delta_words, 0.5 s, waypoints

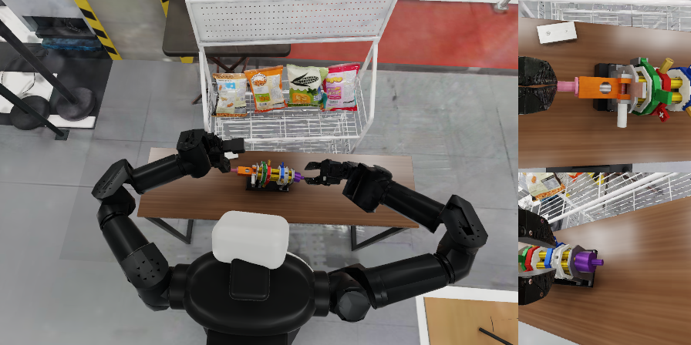R 175 1138 416, -47 84 27, -9 26 -96, 28. L -132 1186 455, 22 98 -1, -3 0 -100, 0. Camera 1327, -1 94 35, 100 1 0

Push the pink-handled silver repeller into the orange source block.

R right 0 cw 1 open 1 L right 5 near 1 tipleft 1
